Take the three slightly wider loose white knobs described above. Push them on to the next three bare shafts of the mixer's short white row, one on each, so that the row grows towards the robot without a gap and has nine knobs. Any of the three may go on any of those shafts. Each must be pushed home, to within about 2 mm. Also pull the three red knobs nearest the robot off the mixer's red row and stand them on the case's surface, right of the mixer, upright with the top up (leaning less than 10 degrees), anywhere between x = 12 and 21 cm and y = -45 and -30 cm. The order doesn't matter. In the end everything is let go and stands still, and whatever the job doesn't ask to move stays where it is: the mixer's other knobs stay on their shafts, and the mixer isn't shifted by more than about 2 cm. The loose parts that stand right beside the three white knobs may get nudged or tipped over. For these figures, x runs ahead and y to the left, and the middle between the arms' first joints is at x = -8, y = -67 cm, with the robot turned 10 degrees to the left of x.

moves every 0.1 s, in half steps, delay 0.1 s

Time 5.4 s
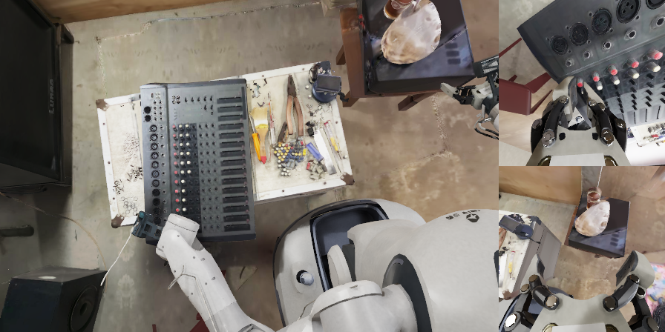C583 R637759348473557577594498535127e674756229 L446809243484599506532499595008e501726177

L501500498500500500493
L500482500
L500466500
L515444506500508500493
L526432512500516500493
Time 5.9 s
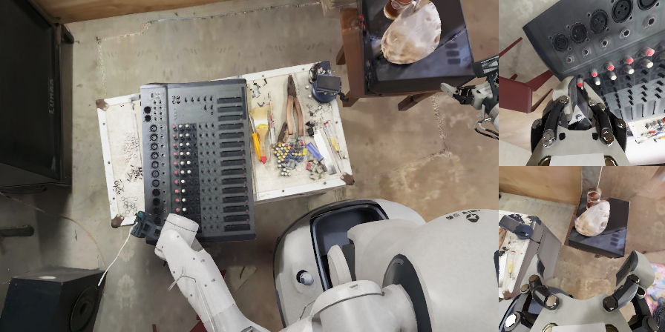C583 R637759348473557577594498535127e674756229 L448803243485599506534499594008e500724176

L546452521499520502493
L557478527500522503493e490476483
L570494529500524500493e489480487
L541498515499516502493
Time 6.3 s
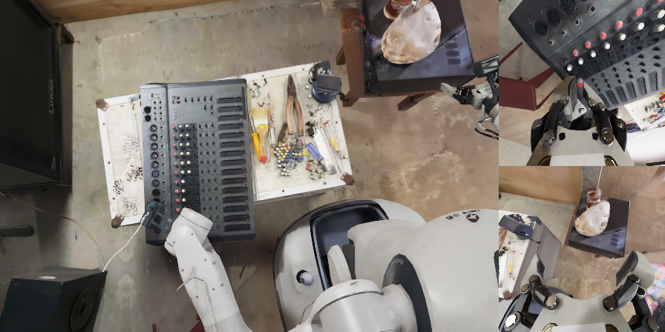C583 R637759348473557577594498535127e674756229 L459796248485598509547499588008e498720172

L544500517499514502493
L555500523499518502493
L571498532500524500493
L545500520500516500493
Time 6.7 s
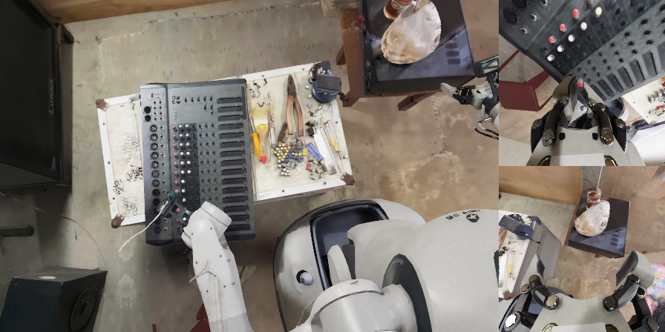C583 R637759348473557577594498535127e674756229 L469796253486598510558500582008e497719172

L546498521500516500493e485490507
L554498527499518502493e482490511
L568498532500524500493
L545498523500516500493
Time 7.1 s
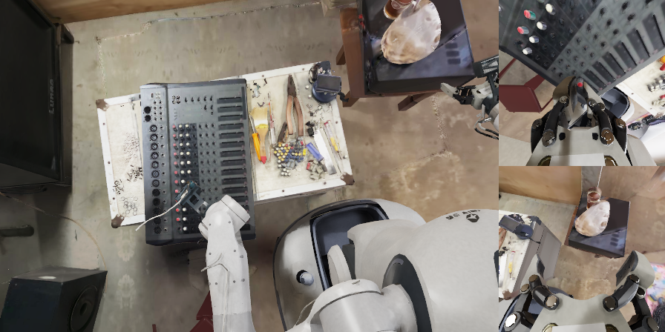C583 R637759348473557577594498535127e674756229 L480796257487598512567500574008e495718174

L545498523500516500493
L556498528500518500493
L570498534500522500493
L545498523502516501493
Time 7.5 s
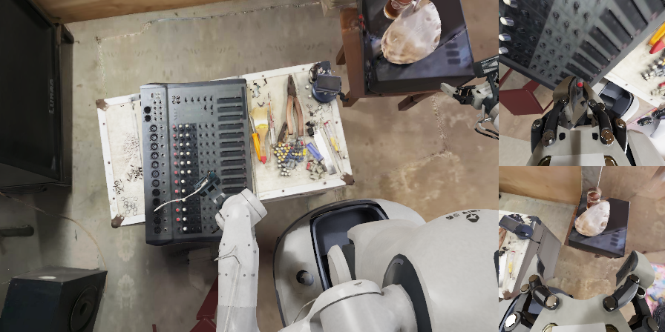C583 R637759348473557577594498535127e674756229 L490796262488599513576500565008e494719177

L545496523502516501493
L555498530499520502493
L568496535500524500493
L544496525502516501493
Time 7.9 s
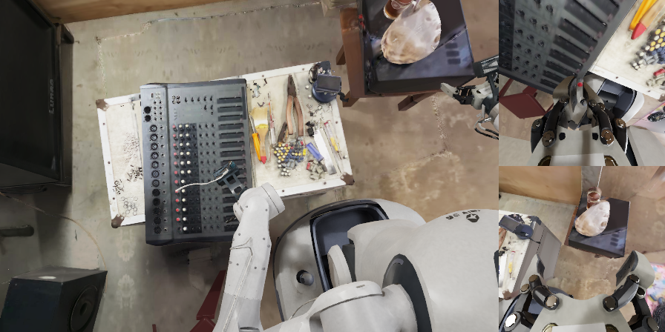C583 R637759348473557577594498535127e674756229 L501796267490598514584501555008e493720182

L545498523500514500493
L556498528500518500493
L571498535501522498493
L548498523501516498493
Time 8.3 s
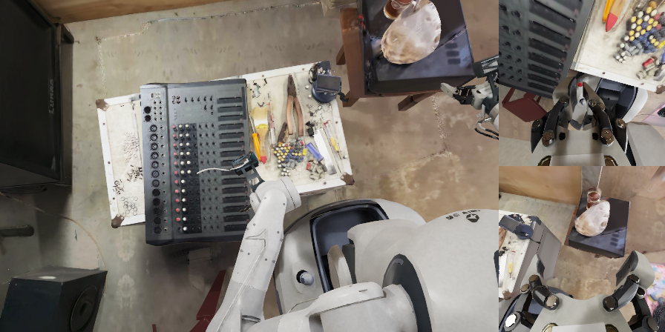C583 R637759348473557577594498535127e674756229 L511795271491599515589501545008e492722188

L547498524500516500493e493504537
L556498528500520503493e495508548
L562496533502522501493
L545498523501514498493
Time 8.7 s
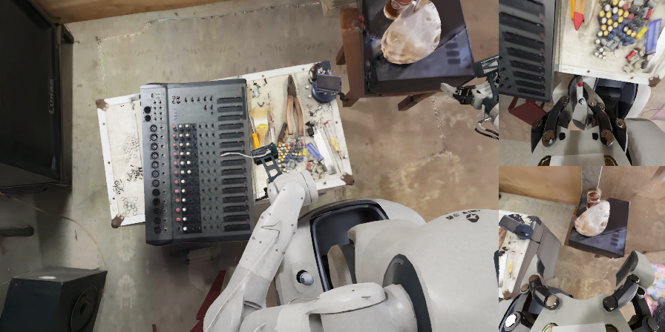C583 R637759348473557577594498535127e674756229 L522795276493598516594501533008e492725196

L536498519500510500493
L534500518499508502493
L536498519500508500493
L528498516503506500493e497498528
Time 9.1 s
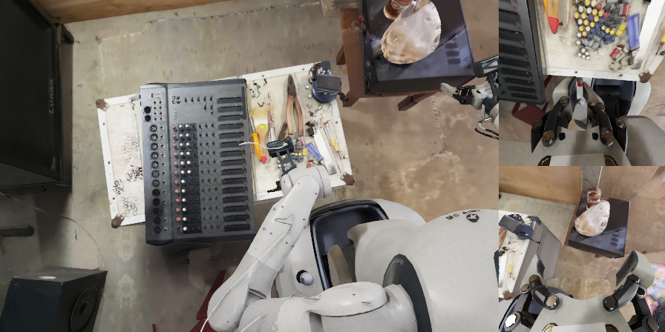C583 R637759348473557577594498535127e674756229 L529795279494599516596501527008e493727201

L521500513e492494524
L513500509500504503493
L511498508
L513498509500504500493
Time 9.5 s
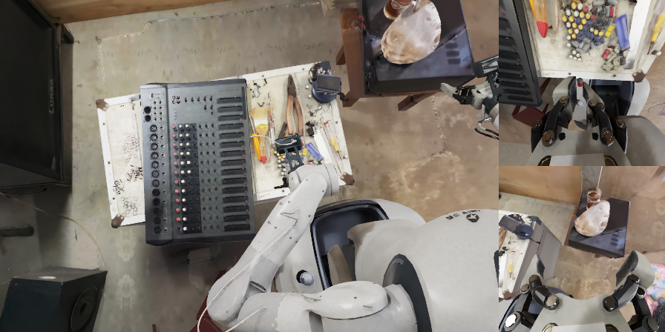C583 R637759348473557577594498535127e674756229 L532795281494598517597502525008e493727205

L513500509
L513500509500504500493
L510500507e494494515
L504498505e492492511
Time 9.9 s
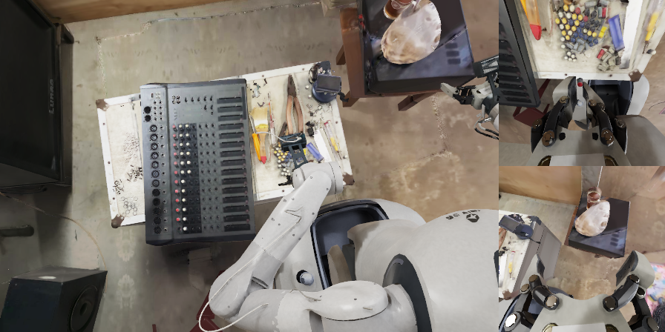C583 R637759348473557577594498535127e674756229 L535795282495599516597501523008e493728207

L495498504
L496500502
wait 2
L503528502
L509558501
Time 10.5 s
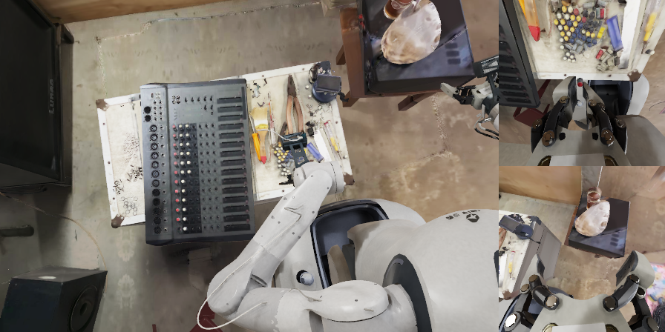C583 R637759348473557577594498535127e674756229 L535796283494598518597502523008e494728208

L515568493
L510560493
L505548496
L504540495
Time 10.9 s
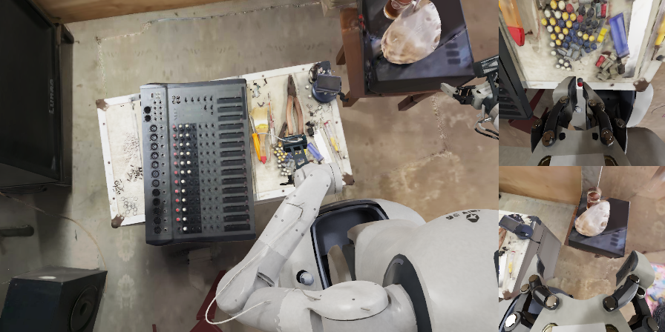C583 R637759348473557577594498535127e674756229 L536808283494598517597502522008e498731208

L505532494
L505526494
L505520496
L505518496
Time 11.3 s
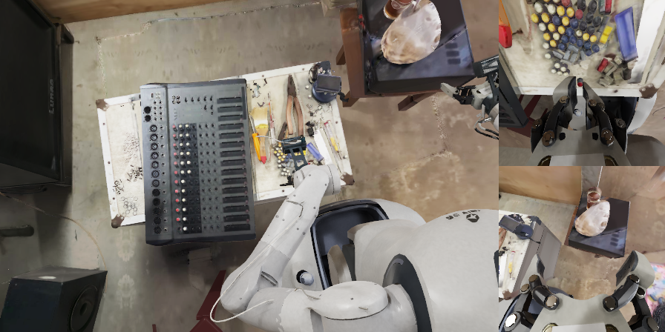C583 R637759348473557577594498535127e674756229 L536813283494598517597502523008e500733207

L504518498e517512490
L504518495e517512490
L504516495
L501512498
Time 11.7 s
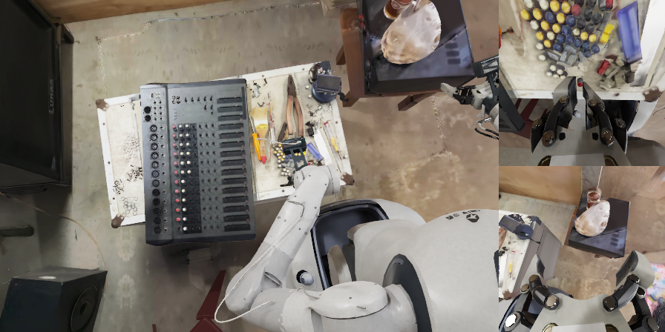C583 R637759348473557577594498535127e674756229 L537816283494598517597502522008e502735206

L501506498
L500504497
L500504497
L501504496
L501504496
L501502496
L501502496
L501504496
L501504496
L501504496
L501504496
L501504496
L501502496
L501502496500500500514
L501504496500500500507
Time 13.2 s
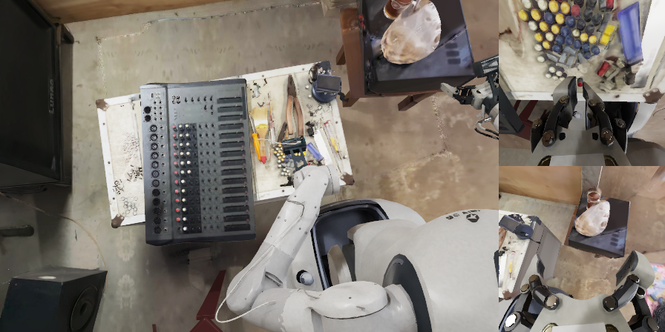C583 R637759348473557577594498535127e674756229 L537816283495598517597501522009e503735206

L501502496
hold
hold
hold
